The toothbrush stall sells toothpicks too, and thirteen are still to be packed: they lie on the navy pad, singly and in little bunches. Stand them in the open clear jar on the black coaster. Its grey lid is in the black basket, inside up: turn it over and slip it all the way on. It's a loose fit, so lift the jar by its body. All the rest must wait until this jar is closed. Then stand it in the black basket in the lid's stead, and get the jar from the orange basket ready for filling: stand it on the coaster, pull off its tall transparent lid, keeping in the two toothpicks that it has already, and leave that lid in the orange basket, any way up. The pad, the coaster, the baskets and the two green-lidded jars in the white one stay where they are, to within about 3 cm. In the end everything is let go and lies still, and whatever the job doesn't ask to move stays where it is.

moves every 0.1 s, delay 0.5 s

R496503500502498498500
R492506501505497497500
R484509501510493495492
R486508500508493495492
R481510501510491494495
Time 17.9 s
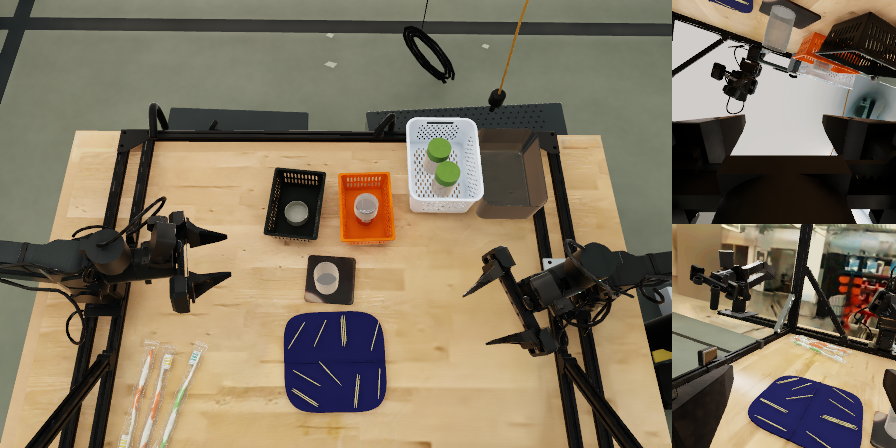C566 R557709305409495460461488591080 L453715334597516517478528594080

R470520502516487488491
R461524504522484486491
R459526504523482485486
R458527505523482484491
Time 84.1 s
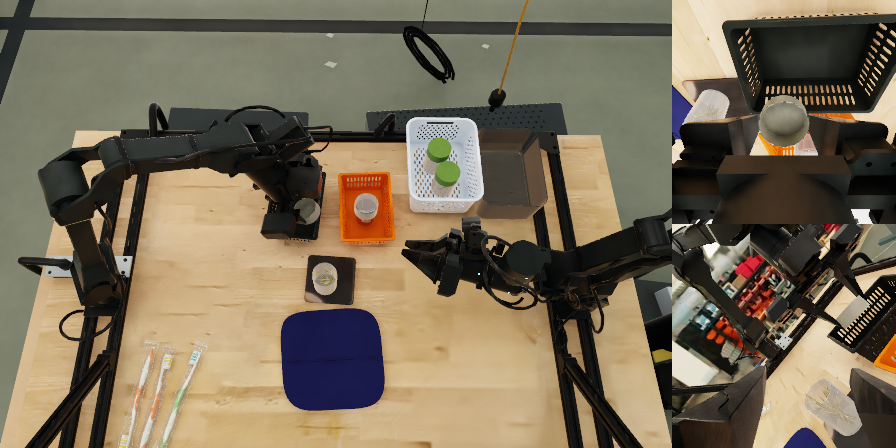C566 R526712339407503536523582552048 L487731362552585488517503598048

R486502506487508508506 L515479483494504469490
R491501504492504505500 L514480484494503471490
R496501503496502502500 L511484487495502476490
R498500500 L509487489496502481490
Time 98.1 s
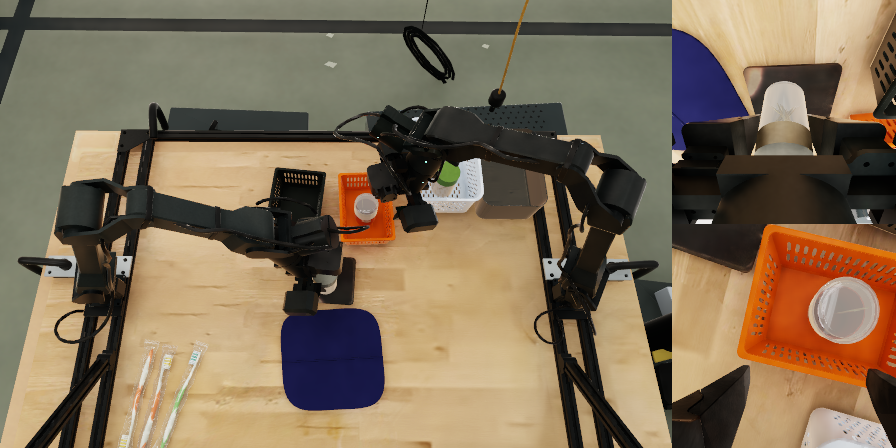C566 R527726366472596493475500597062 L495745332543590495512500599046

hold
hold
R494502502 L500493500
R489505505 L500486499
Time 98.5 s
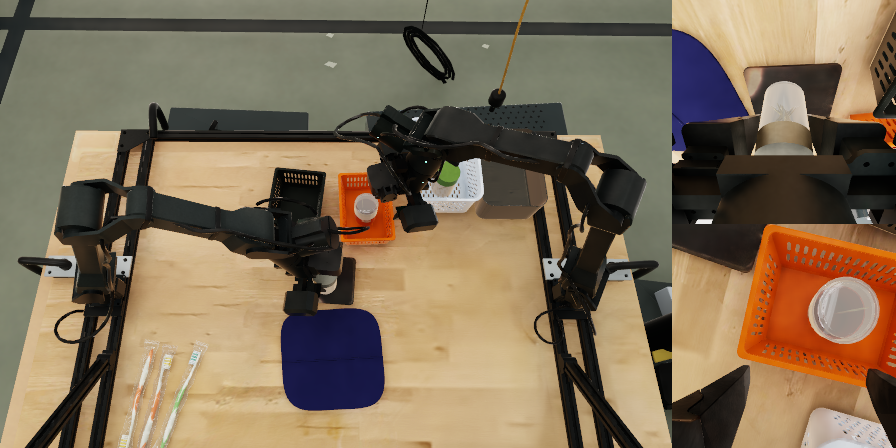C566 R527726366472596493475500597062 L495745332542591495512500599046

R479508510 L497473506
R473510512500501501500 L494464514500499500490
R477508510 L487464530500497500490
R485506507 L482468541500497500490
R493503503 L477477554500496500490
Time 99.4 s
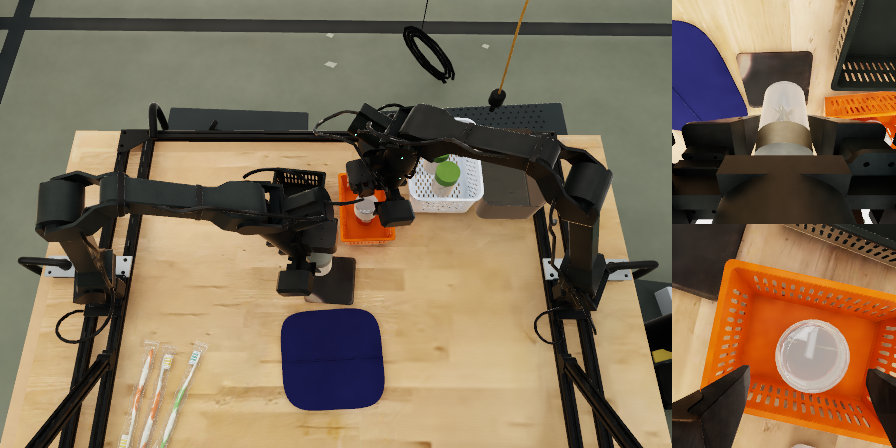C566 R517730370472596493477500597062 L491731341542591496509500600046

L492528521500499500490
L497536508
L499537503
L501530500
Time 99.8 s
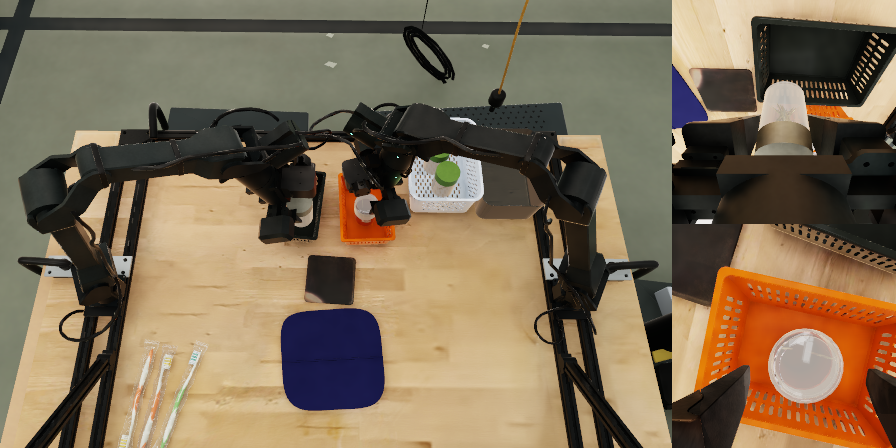C566 R516731370472596493477500597062 L482726363542591499503500600046

L501524500
L500514500
L500507499
L500502499
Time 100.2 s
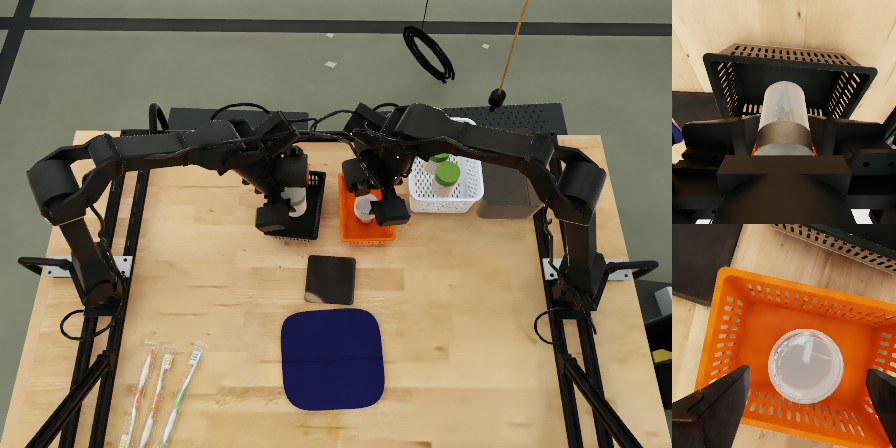C566 R516731371472596493477500597062 L479738371542591500502500600046

hold
hold
hold
R500505500 L500501499499500500514
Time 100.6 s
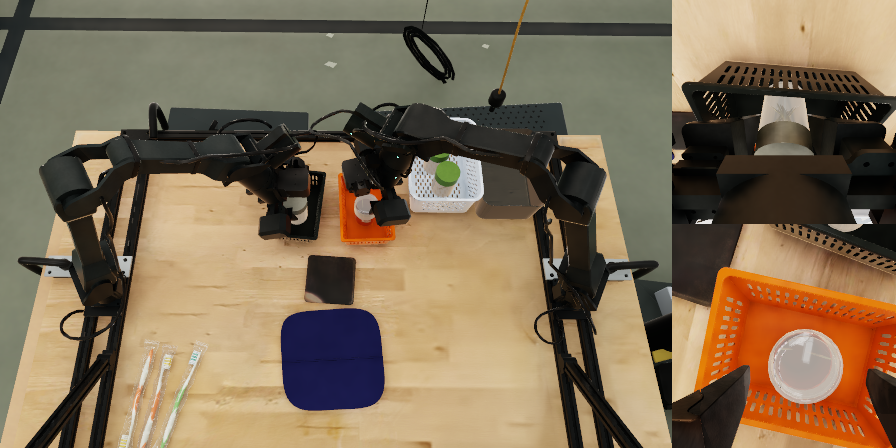C566 R515731370472596493477500597062 L479746371542591500502500600046

R499509500 L500500500500500500512
R499516500 L500501499500500500509
R498520500
R499517500 L500490500
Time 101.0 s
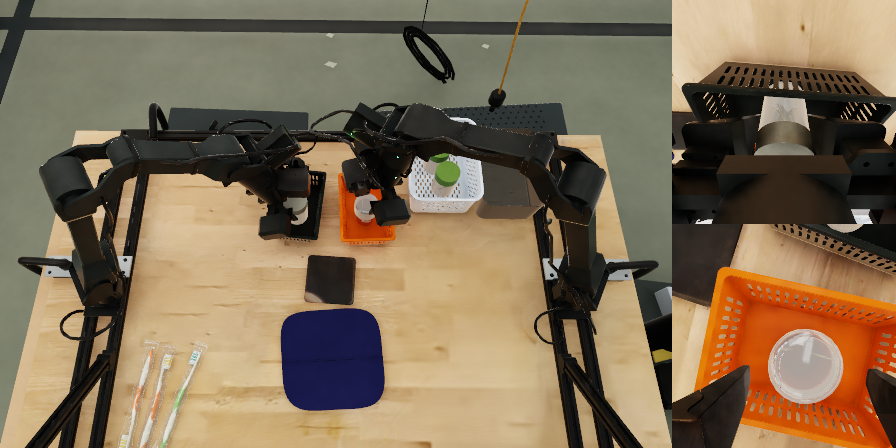C566 R515731371472596493477500597062 L479746371542591500502499600046

R499511500500499500500 L500481500
R500504500500499500476 L500462499500499499500
R500502500500500500476 L499448497500499498500
R500501500500500500485 L499449486503494491500
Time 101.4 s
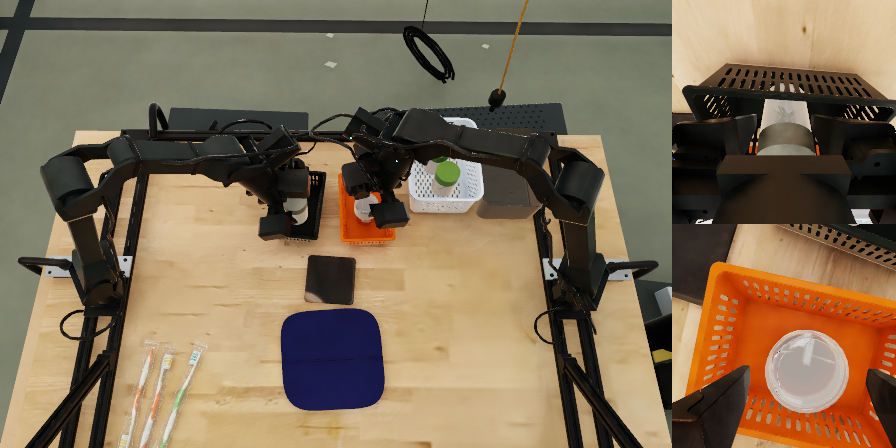C566 R515736371472596493477500597062 L479746371542591499502500600056

R500500500500500500492 L499459475505488485500
R500500500500500500492 L499480459507481476507
R500500500500500500492 L498495449508476469507
L499511443508475465508
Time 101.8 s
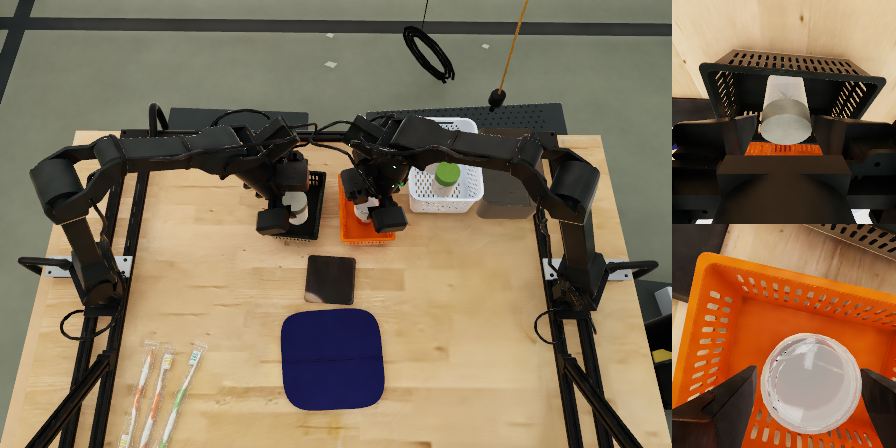C566 R515739370472596493476500597050 L479736371542591500502500600056

L498516444508474465505
L496525455507479472505
L497529465505483478500
L498531481503490487500
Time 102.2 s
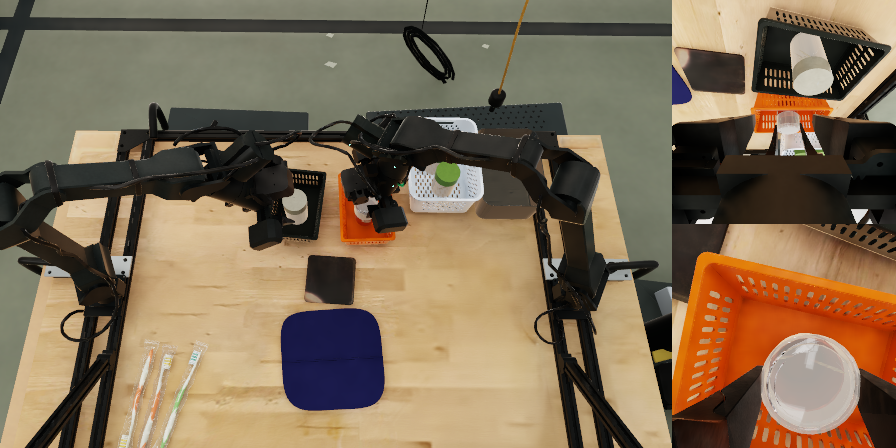C566 R515739370472596493476500597047 L479723358562577516482493598060

L499529490502495493500
L500520498
L500513499
L500506500
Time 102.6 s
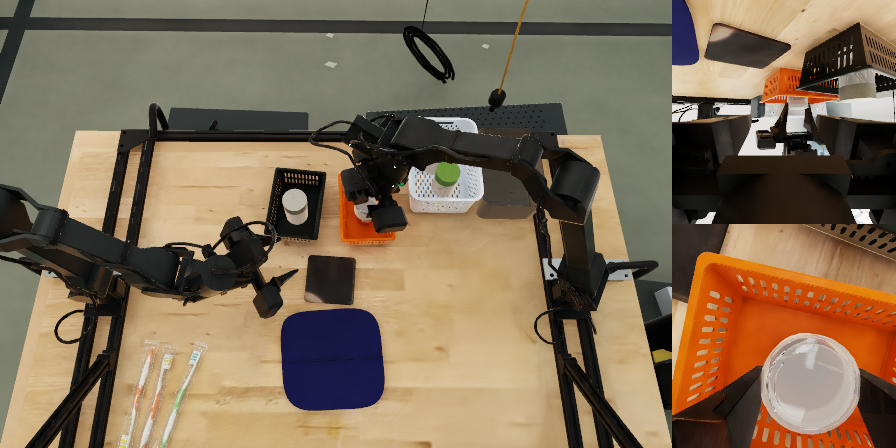C566 R515739370472596493476500597047 L478732336578540548449498586068

L500502500
hold
hold
R500491500
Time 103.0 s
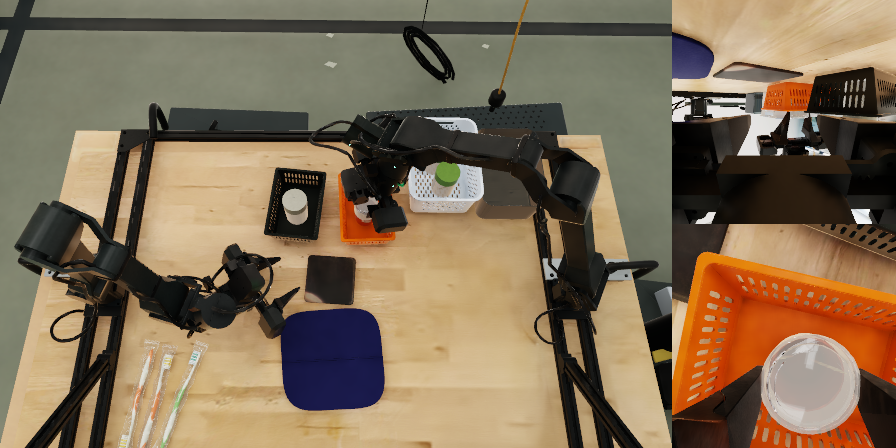C566 R515739370472596493476500597047 L477741334578534552445500583068

R500481500
R503464492500499500490
R506452485500497500490
R511455469500494500490
R515464457500492500490
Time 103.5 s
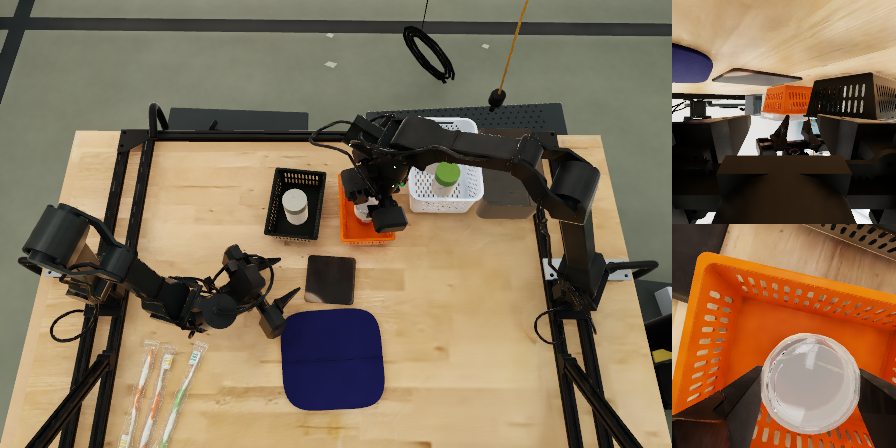C566 R515739370472596493476500597047 L477741334578534552445500583068

R505481451500491500490
R494492452500491500490
R474510459500491500490
R458520466501492501490
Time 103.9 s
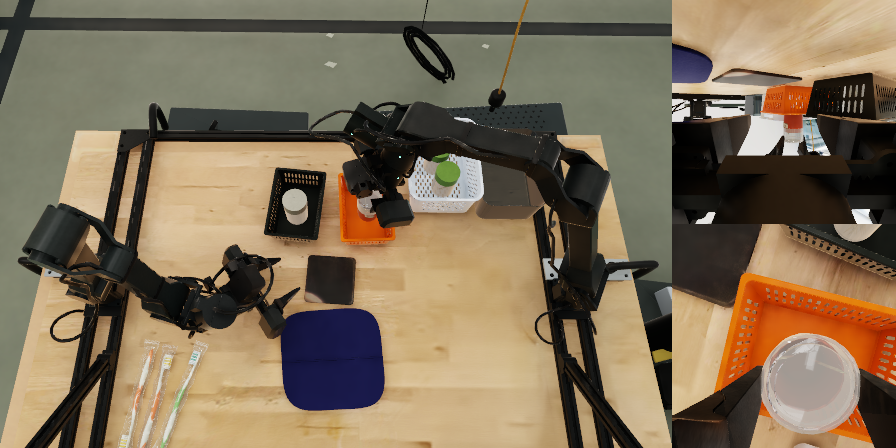C566 R517724366472596492473501596047 L477741334578534552445500583068

R454529475500493500490
R457530479500494500490
R471530486500496500490
R482529492
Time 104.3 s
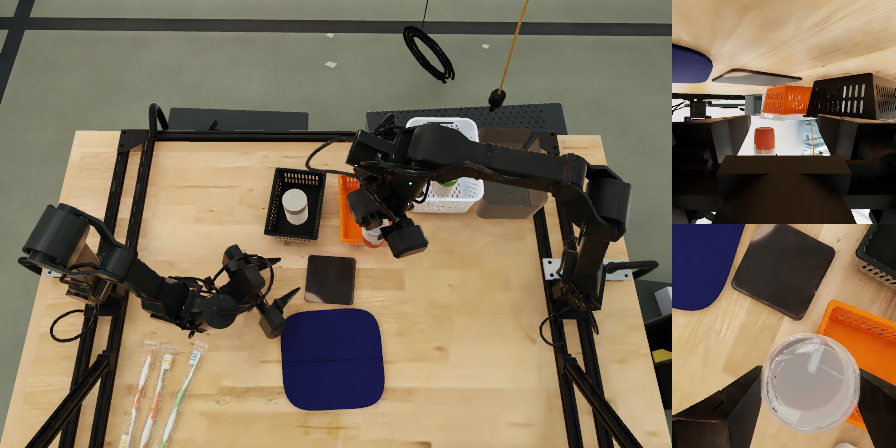C566 R516718348474596488461501592047 L477741334578534552445500583068

R492524497
R497520500
R499511500
R500506500
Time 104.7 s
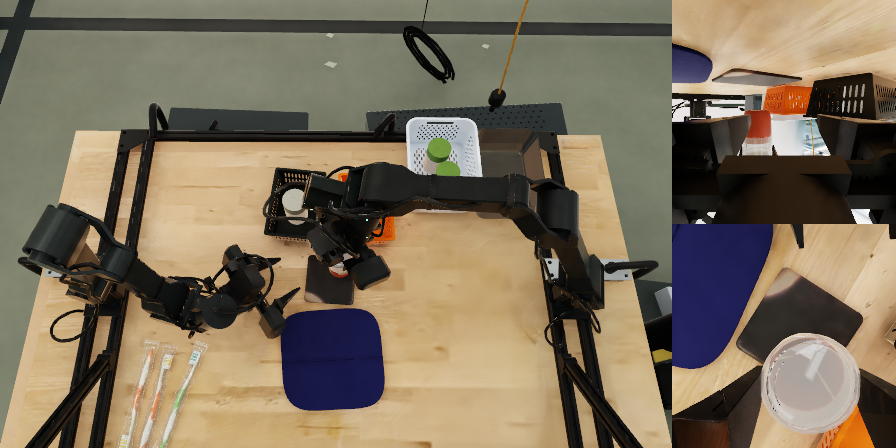C566 R500729337475596486453501588047 L477741334578534552445500583068

R500502500
R500502500
R501502500
hold
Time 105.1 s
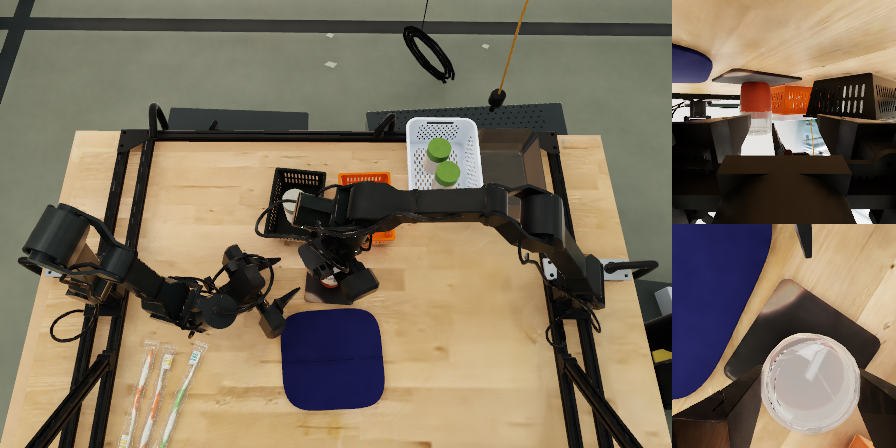C566 R497738336475596486452500588047 L477741334578534552445500583068

R500502500
hold
R500502501
R501502500
hold
R501502500
L505501497
L511502495
L522505493
L531507492
L533508496
L531508502
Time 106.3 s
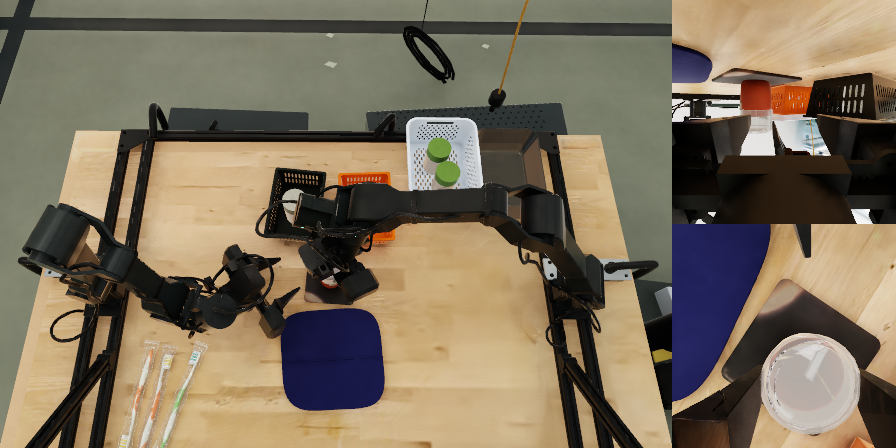C566 R497739336474596486452500588047 L478741334578534552444500583068

L525508508
L520507510
L512505508
L508503505
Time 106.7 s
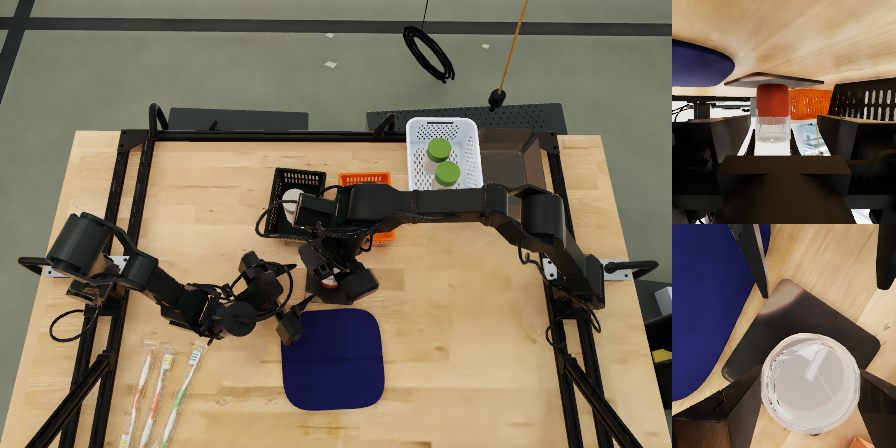C566 R497739336474596486452500588047 L487744331578534552444500583068

L504501502500500500465
L502500501500500500465
L500499500500500500477
L500500500500500500491
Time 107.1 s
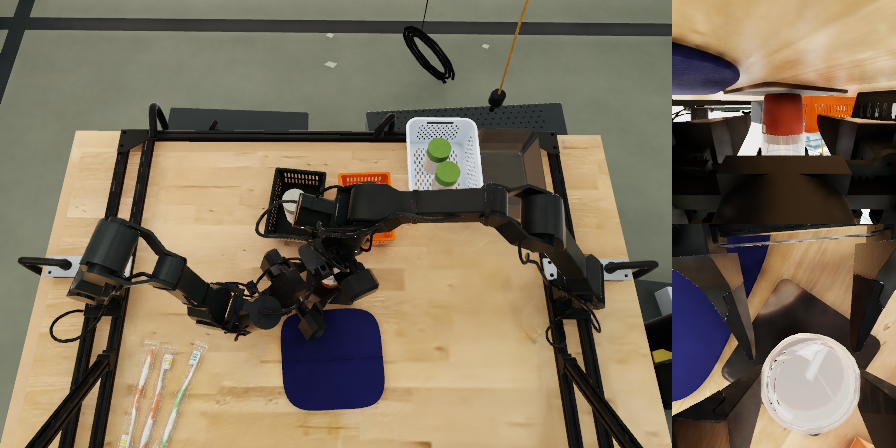C566 R497739336474596486452500588047 L496747334578534552444500583068

R501502500 L500500500500500500491
R501502500 L500500500500500500491
hold
R501502500
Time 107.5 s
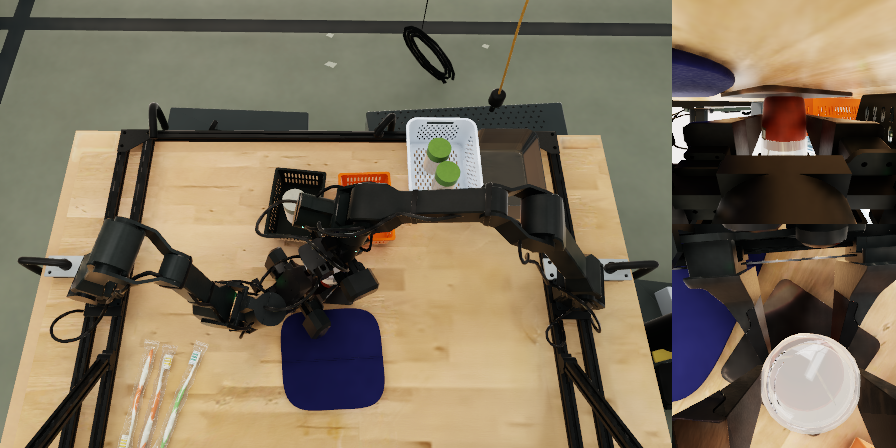C566 R497739336474596486452500588047 L497748335578534552444500583043

R501502500
R501502500
R501502500
R501502500
hold
R501502500
R501501500
R501500500
R500496500
R500493500
R500489500
R500486500
R500482500
R501480500
R500484500
R499488501
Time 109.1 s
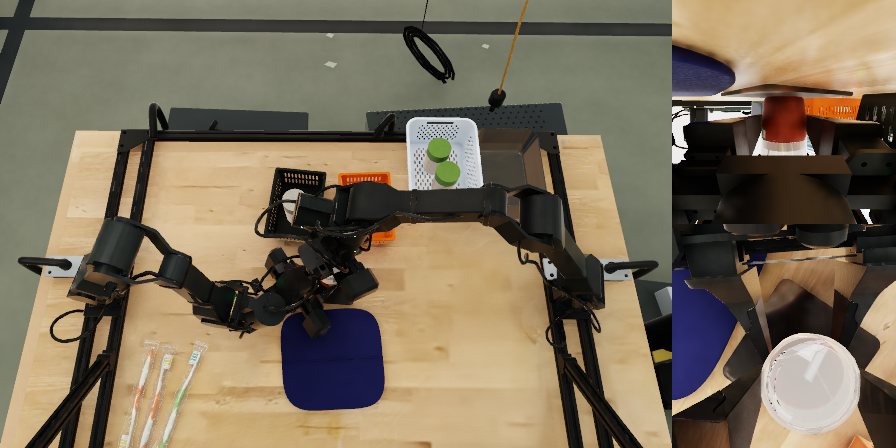C566 R497738336475596486452501588047 L497747335578534552445500583043

R500494501
R500497501
hold
hold
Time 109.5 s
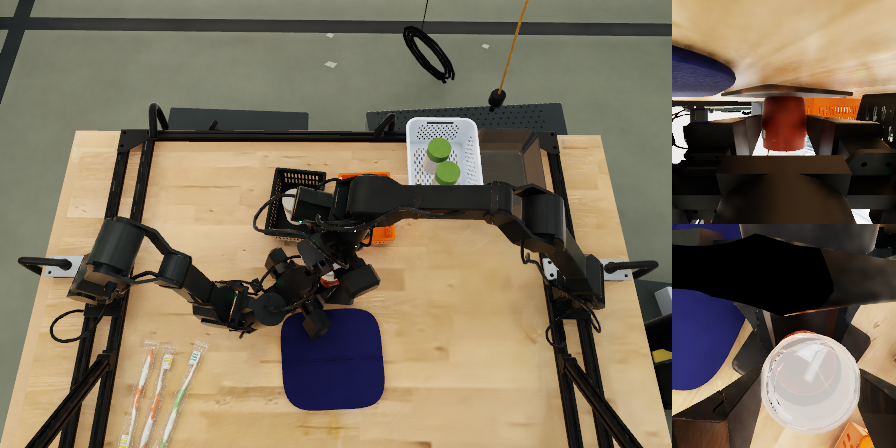C566 R497731336475596486452501588047 L497748335578534552445500583043

R499498500
R499498500
hold
hold
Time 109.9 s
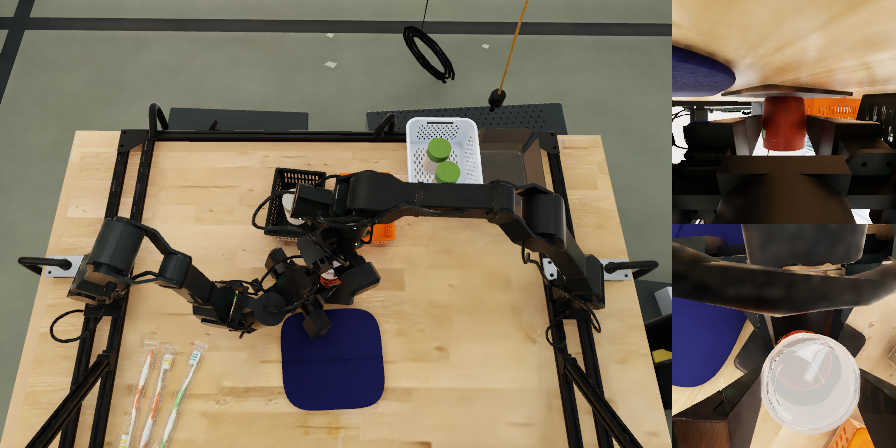C566 R497730336476596486452501588047 L497748335578534552445500583043

hold
R504498509500503501490 L500500500500500500525
R508498518500508500490 L500500500500500500525
R517499538500518500490 L500500500500500500518
R524500553500526500490
R527506561499530500490 L496498497
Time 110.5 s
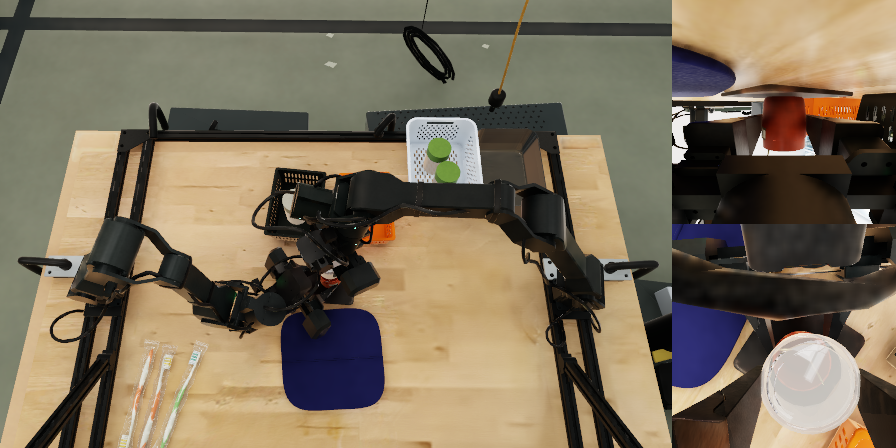C566 R497730336475596486452500588047 L497748335578534552445500583043

R527511561499529500490 L492497494
R522521550499524500490 L482491488
R518528539500519500490 L473488485
R510535521500510500490 L465484486
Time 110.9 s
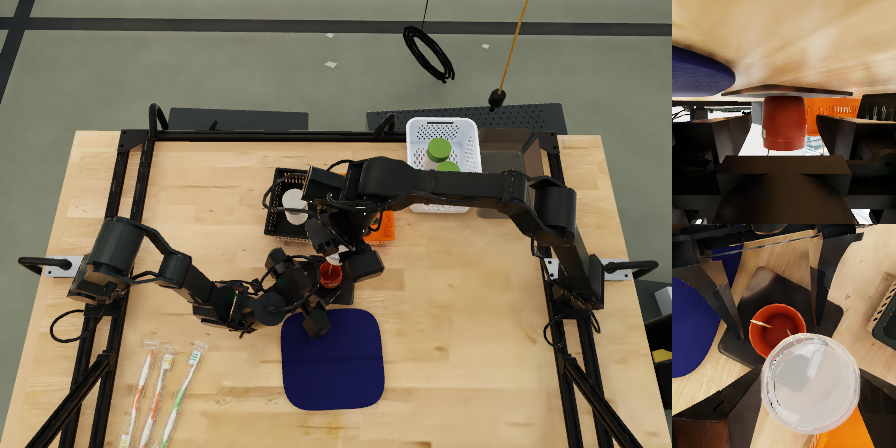C566 R502729346473596490467500594047 L497748335578534552445500583067

R504537511500505500490 L462480489
R501531503 L466480493
R500524501 L470483497
R500514500 L480488499
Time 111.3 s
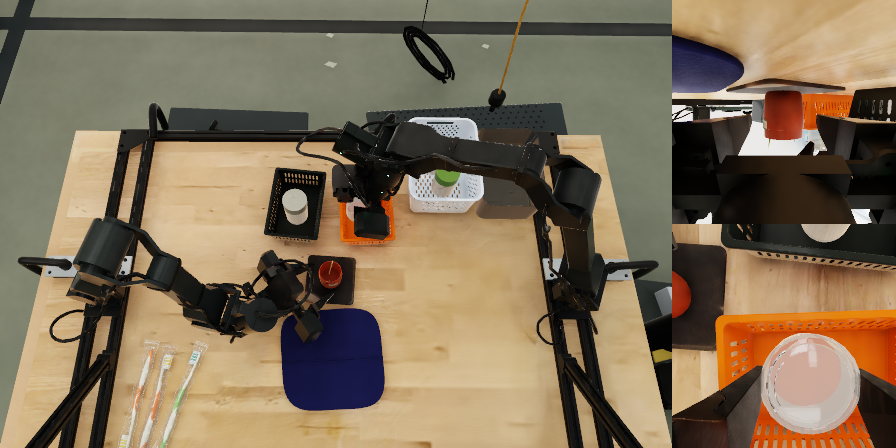C566 R511734368471596501504500600047 L492745332578534552445500583067

R500508501 L487492499
R500502501 L495496499
R500502500 L498499500
R501502499
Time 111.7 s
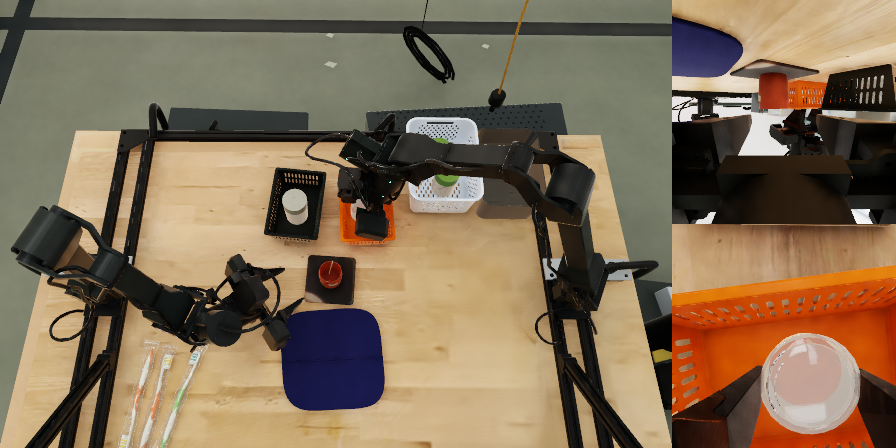C566 R513748372471596503511500599047 L477737328578534552445500583067

hold
R501502500
R501502500
hold
